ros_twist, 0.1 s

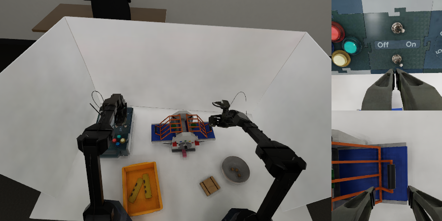R 494 -218 157, 32 24 -91, 11 -97 -21, 42. L 493 312 134, -3 -1 -100, 100 6 -3, 0. Camera -73 63 980, 62 1 -78, 5 -100 3

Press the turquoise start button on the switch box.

right_twist: {linear: {x: 0.000, y: 0.000, z: 0.000}, angular: {x: 0.00, y: 0.00, z: 0.00}}
right_gripper: {position: 0.042}
left_twist: {linear: {x: -0.146, y: 0.034, z: -0.019}, angular: {x: 0.00, y: 0.06, z: -0.01}}
left_gripper: {position: 0.000}
